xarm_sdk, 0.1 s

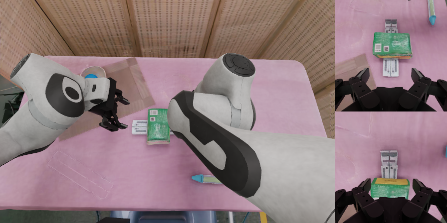R 498 -78 153, -2 18 -98, -100 -7 0, 85. L 492 155 167, 2 -50 -87, -100 -7 1, 85. Camera 275 -8 762, 37 2 -93, 7 -100 1
right.set_servo_cartesian([497.9, -78.2, 153.1, 179.9, 10.5, -85.8])
right.set_gripper_position(848)
left.set_servo_cartesian([492.4, 154.5, 166.8, 179.2, -30.1, -85.5])
left.set_gripper_position(849)

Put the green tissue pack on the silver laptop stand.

right.set_servo_cartesian([506.7, -80.2, 152.8, 179.8, 10.3, -86.1])
left.set_servo_cartesian([497.1, 153.4, 164.6, 179.8, -30.2, -86.3])
left.set_gripper_position(850)
